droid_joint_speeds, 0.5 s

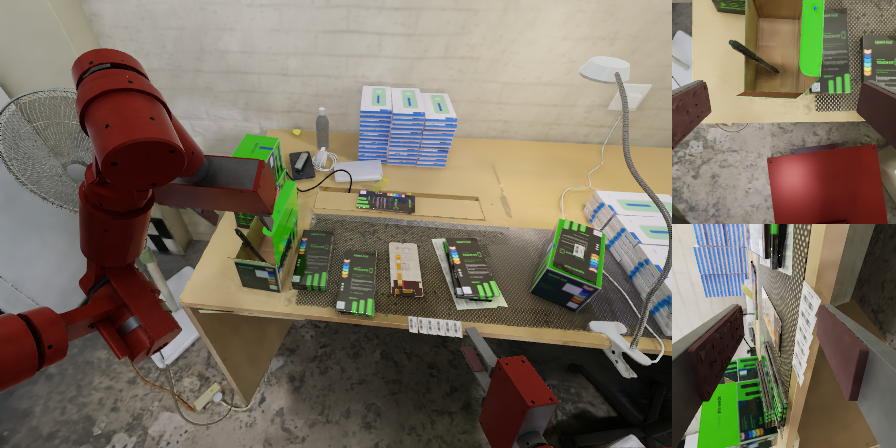R joints 59 -89 -95 -110 19 5 69, 377 -249 40, 95 12 -28, -28 -3 -96, 44. L joints -143 -111 136 -110 -14 141 -54, 492 162 256, 42 -5 -91, -13 -99 -1, 90. Torso joints 589. Base. Head 0 45. Camera 111 1 629, 71 0 -71, 0 -100 -1

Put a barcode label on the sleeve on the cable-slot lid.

[0.01, 0.04, -0.06, 0.21, -0.01, -0.33, 0.05, 0.55, 0.00, 0.00, 0.00, 0.00, 0.00, 0.00, 0.00, 0.04, 0.000, 0.000, 0.000, 0.000, 0.00, 0.00]
